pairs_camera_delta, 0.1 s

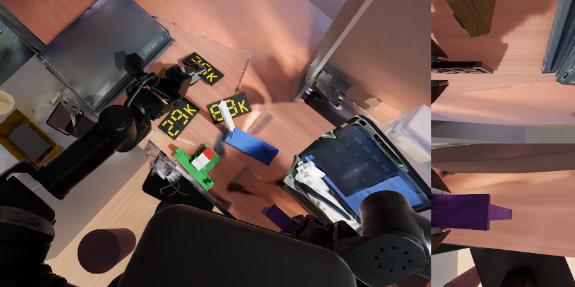R 178 200 719, -13 8 99, -66 74 -15, 34. L -50 -205 876, 56 -49 67, 37 -57 -73, 21. Camera 853, 0 -20 -98

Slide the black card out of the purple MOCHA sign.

R: position x=+0 y=+0 z=+0 rotation rx=+0.0 ry=-0.1 rz=+0.1 grip=-34 | L: position x=-9 y=+9 z=-12 rotation rx=-0.1 ry=+0.0 rz=+0.2 grip=+1
